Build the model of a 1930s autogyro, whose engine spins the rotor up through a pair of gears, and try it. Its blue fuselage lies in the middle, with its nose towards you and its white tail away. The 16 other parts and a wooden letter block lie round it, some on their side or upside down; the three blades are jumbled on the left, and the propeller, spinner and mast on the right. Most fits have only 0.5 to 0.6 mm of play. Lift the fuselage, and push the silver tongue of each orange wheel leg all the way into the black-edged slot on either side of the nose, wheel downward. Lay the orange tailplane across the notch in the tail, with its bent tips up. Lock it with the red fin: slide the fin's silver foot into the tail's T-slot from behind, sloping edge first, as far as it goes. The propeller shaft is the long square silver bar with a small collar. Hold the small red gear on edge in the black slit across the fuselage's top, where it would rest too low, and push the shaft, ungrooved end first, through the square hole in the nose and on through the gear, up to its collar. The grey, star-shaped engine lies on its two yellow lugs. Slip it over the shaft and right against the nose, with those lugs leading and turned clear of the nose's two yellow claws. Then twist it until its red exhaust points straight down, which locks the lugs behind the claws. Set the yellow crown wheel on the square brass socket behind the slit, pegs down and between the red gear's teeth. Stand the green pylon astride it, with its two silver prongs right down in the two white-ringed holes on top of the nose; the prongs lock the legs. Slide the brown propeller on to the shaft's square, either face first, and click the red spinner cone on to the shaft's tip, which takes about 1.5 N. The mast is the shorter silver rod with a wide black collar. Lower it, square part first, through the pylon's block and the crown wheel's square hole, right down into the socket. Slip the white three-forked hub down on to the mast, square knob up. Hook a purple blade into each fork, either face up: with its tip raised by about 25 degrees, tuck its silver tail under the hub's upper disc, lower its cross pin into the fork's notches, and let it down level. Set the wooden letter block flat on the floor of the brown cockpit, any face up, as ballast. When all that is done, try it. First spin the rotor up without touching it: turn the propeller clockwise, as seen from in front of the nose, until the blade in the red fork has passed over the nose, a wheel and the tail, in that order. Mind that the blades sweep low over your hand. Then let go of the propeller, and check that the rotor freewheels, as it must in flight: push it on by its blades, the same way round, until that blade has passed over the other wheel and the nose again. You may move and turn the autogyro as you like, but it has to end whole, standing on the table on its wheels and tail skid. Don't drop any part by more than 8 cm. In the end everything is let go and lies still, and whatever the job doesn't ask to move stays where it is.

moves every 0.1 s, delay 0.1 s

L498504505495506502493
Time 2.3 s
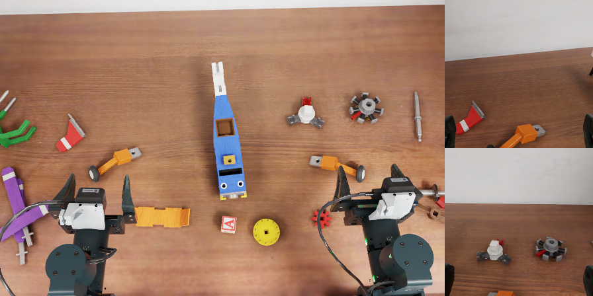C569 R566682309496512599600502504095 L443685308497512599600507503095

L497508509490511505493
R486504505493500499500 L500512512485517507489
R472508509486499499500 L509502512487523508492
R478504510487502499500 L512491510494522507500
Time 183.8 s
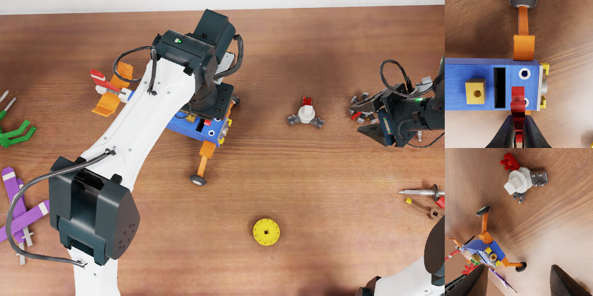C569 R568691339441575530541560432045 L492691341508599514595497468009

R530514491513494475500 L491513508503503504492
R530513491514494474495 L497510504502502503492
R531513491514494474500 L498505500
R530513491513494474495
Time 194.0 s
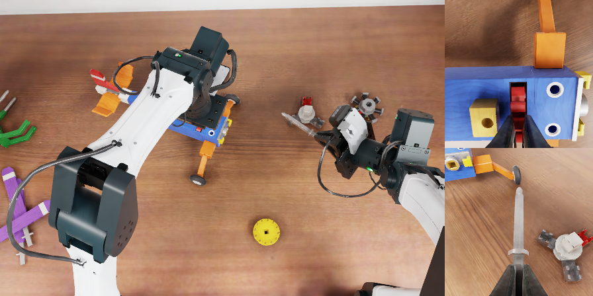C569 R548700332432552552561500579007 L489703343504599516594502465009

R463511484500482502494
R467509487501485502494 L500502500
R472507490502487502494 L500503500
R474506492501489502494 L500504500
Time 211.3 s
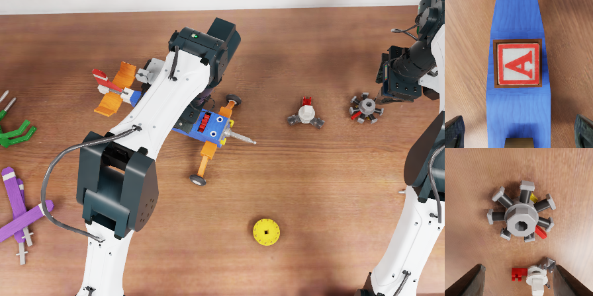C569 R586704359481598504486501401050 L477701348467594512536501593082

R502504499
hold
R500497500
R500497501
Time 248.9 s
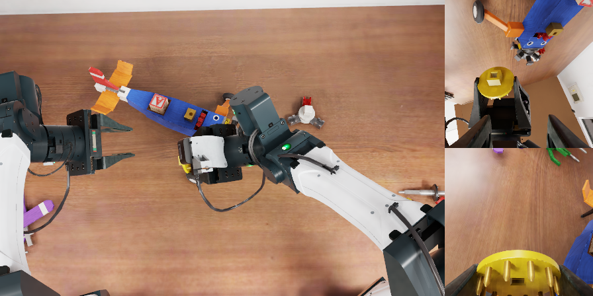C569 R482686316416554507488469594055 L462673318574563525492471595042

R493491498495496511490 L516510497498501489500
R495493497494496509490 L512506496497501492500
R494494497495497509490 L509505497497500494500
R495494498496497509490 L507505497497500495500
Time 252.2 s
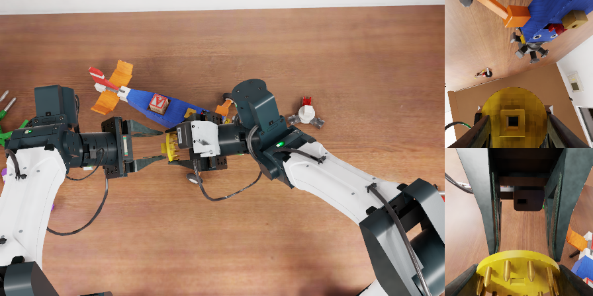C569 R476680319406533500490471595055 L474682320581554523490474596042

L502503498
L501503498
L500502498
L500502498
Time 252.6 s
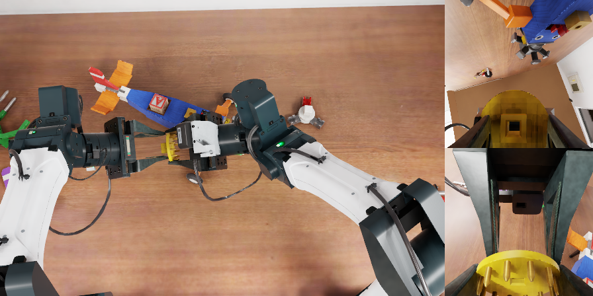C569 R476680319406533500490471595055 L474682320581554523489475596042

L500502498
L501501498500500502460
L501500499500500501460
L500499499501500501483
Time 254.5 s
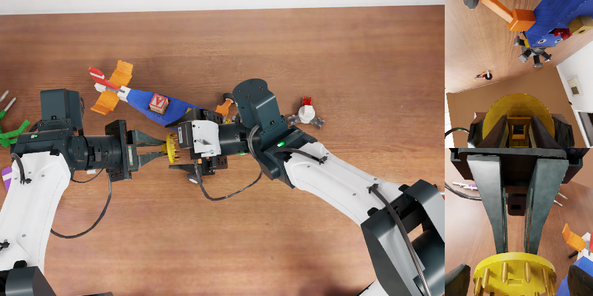C569 R477679319406533501491471595072 L475684319580556524488476596017

R515497499 L500498501
R514500497 L500498501
R515500496 L500498501
R513499496 L500498501
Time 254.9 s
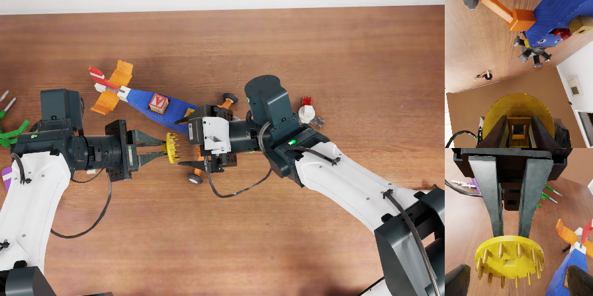C569 R482677320406533503492470595072 L475684319580556524488476596017

R511499495 L500498501
R510500496 L500498501
R510501496 L500498501
R510500496
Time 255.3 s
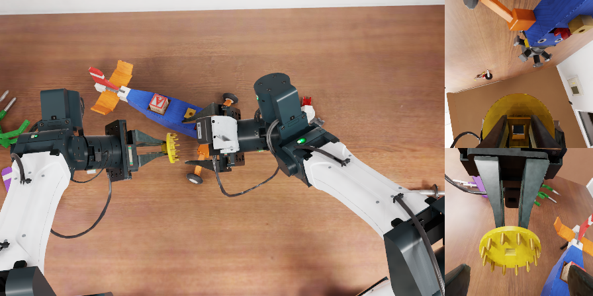C569 R484676320406533503492470595072 L475683319580555524489475596017

R508501496
R505501496
R503503496
R502504496
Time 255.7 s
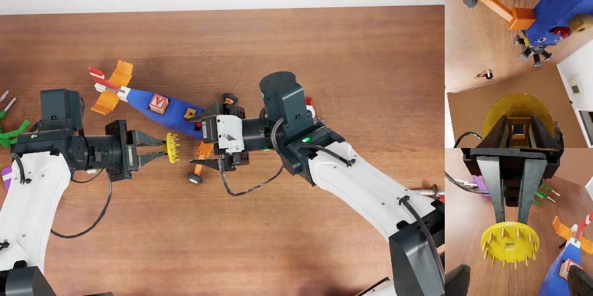C569 R486676320406533503492469595072 L475683319580555524489475596017

R502504496
R502503497
R501502498
hold
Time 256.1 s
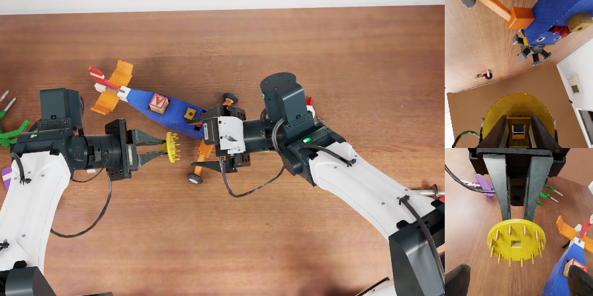C569 R487676319406533501491471595072 L475683319580555524489474596017

hold
hold
hold
R508498499498504499500 L493500496504504502490
R516495498496508498500 L485501491508508503490
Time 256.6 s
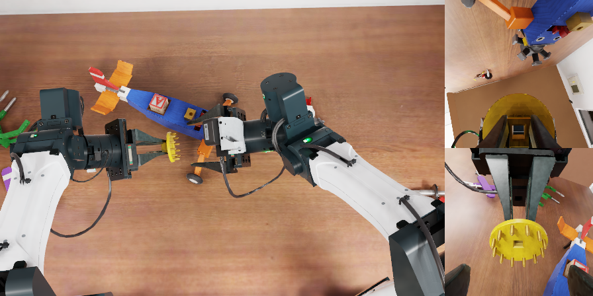C569 R487677318406533500490472595072 L475683319580555523490475596017

R524490498495513498500 L479501491515512504490
R527487501495517498500 L477502493520515504490
R531488502493520497500 L479503494523518505490
R534491503490521496500 L481504494525520506490
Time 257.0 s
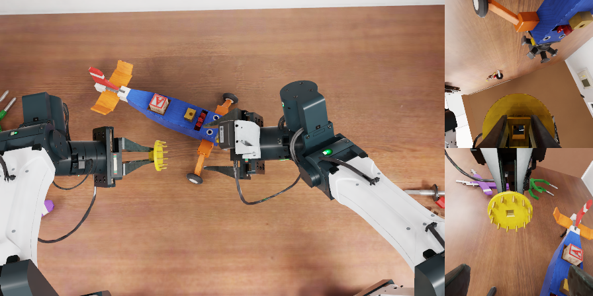C569 R496673315407535511502476597072 L467682314581555520501465594017

R536491503490523495500 L482504495526521506490
R536490504490524496500 L483504496526521507490
R537489504491524496500 L484505498526521507490
R538490505490524496500 L484505497525521507490
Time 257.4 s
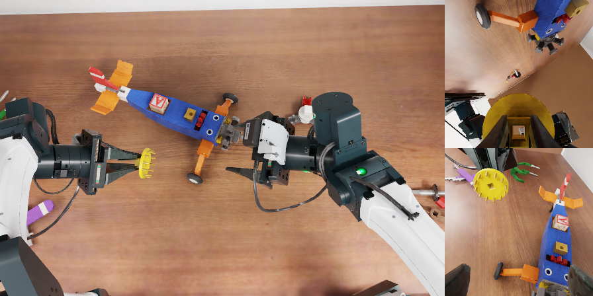C569 R506669314412540524519484597072 L463682312582555517517448584017

R526495506493518497500 L485507497524521507490
R513498508497511498500 L485508497524521508490
R505502507498507498500 L487508498524521508490
R503504506498505498500 L488508498523520508490
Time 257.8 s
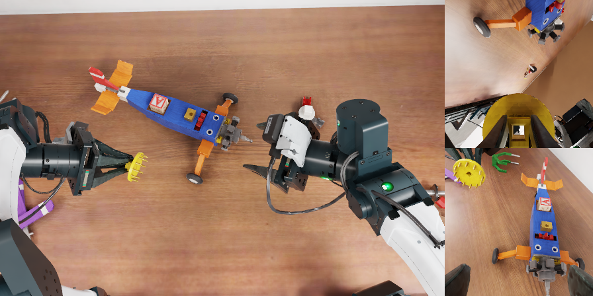C569 R513666314417544534533489594072 L459682311582555514534433566017

R502503506498504499500 L489508499522520508490
R502502505499503499500 L490508499521520508490
R501502504 L492509500520520508490
R500501503 L493509500520520507490
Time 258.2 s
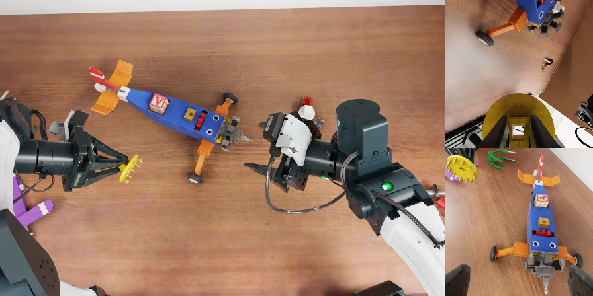C569 R514667315418545536535489593072 L456682311581558511549423541017

R500501502 L494508501519520507490
L496508502519520507490
L498508503519520507490
L500508503519519507490
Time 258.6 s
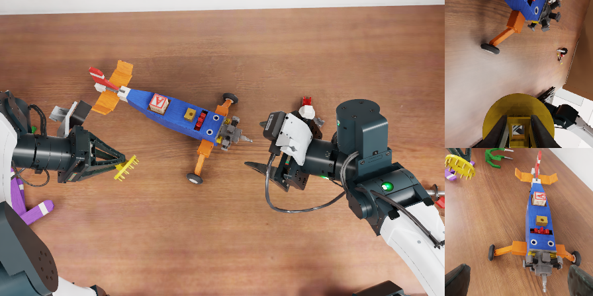C569 R514667315419545537537490593072 L455683313579561510559421515017

L503508505518520507490
L504508507519520507490
L505508509519520507490
L506509509519520507490
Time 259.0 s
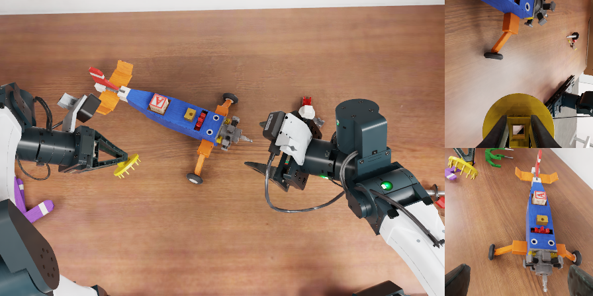C569 R514668315419546537536490593072 L456683315576564507564425485017

L507509511518520507490
L508509512518520507490
L510509513518519507490
L511509514518519507490
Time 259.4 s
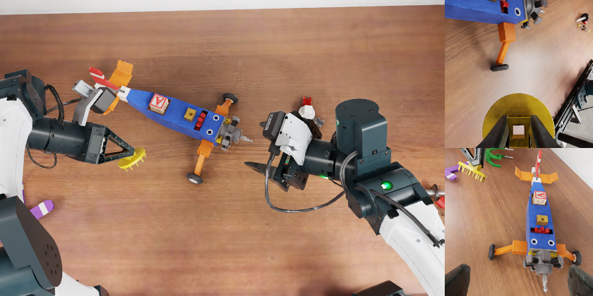C569 R514668315419546537536490593072 L459684319574567506563435458017

L513508515518519507490
L513508516517519507490
L515509517517519507490
L515509518517518507490
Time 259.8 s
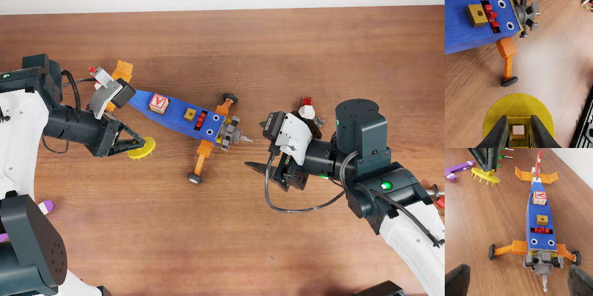C569 R514668315419546537536490593072 L463684323571570506558447437017

L517509519517518507490
L518509520517518507490
L519509521517518507490
L520510522517518507490
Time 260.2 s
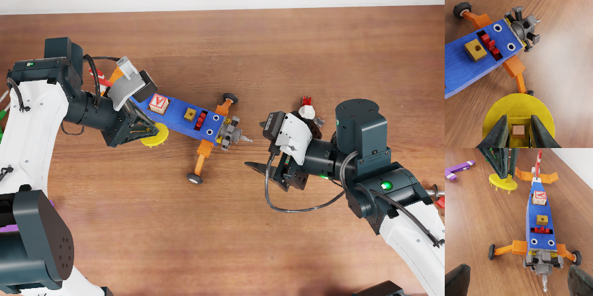C569 R514668315419546537536490593072 L470684331568573508545467417017

L521510523517517507490
L522510523516517507490
L522509522515516506490
L521510522514514506490
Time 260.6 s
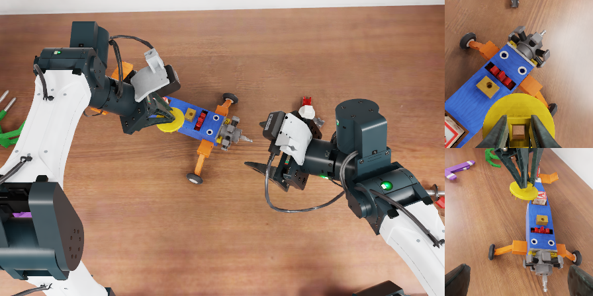C569 R514668315419546537536490593072 L478684339566575510530486406017

L514510516509509505490
L512512514507508505490
L510513514506507504490
L511514514506506504490
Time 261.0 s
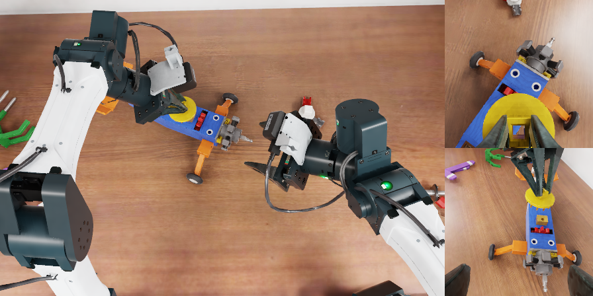C569 R514668315419546537536490593072 L483685343565575512521497402017

L508513510504505503490
L505514506502503503490
L502516505501501503490
L501518504
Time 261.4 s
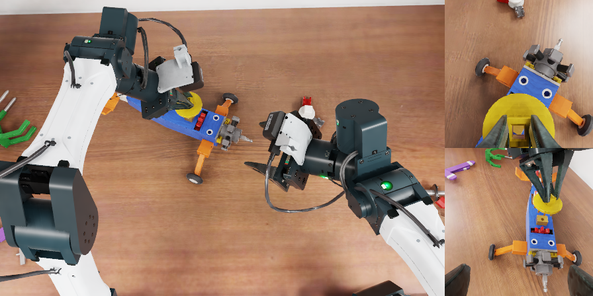C569 R514668315419546537536490593072 L485686346564576513517502402017

L501521501
L501524498497501502490
L501527496496501502490
L501526495496501502490
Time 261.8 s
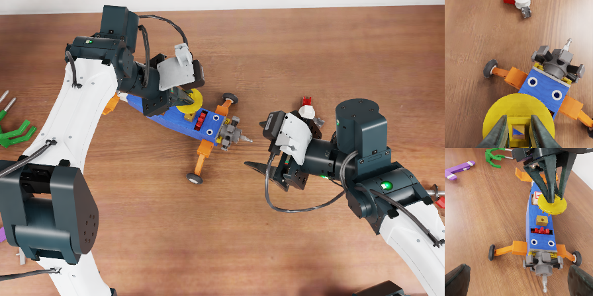C569 R514667315419545537536490593072 L485687348564575515517505402017

L501523495496501502490
L501520495496501502490
L500519495496500502490
L500520495496500502490
L500520495496500502490
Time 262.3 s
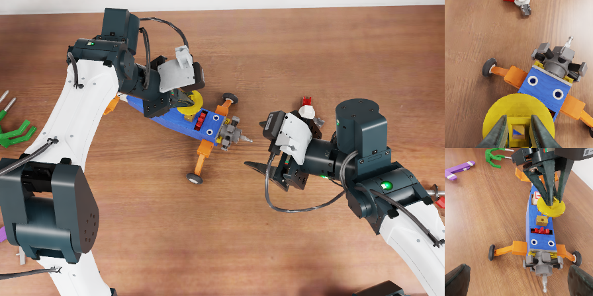C569 R514667315419545537536490593072 L485689347564575515517505402018

L501515496496500502490
L500509498
L500504499
hold
